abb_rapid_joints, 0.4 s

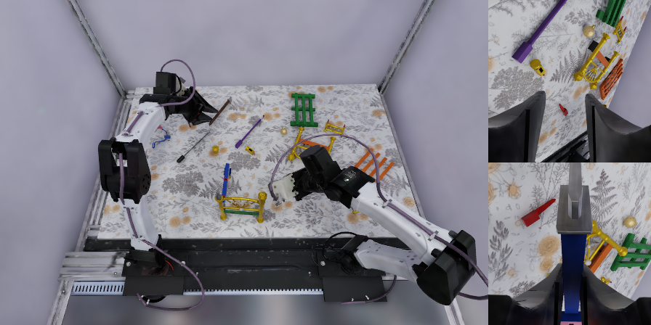R joints 39 61 49 -41 -4 -76, 235 -143 156, 43 44 -79, 76 30 58, 13. L joints -7 113 95 -30 33 -49, 478 142 175, 50 -60 -62, 26 -58 77, 36. Camera -180 10 949, 51 2 -86, 0 -100 -2
T_ROB_R: MoveAbsJ [38.6,60.8,48.6,-40.8,-4.2,-75.9], vmax, fine, tool0;
T_ROB_R: g_MoveTo 13.0;
T_ROB_L: MoveAbsJ [-6.5,112.9,94.6,-29.8,33.3,-49.0], vmax, fine, tool0;
T_ROB_L: g_MoveTo 35.7;

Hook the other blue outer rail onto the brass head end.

T_ROB_R: MoveAbsJ [37.6,67.5,57.2,-22.9,-9.4,-75.5], vmax, fine, tool0;
T_ROB_R: g_MoveTo 0.0;
T_ROB_L: MoveAbsJ [4.0,126.2,84.2,23.1,64.6,-74.0], vmax, fine, tool0;
T_ROB_L: g_MoveTo 36.6;
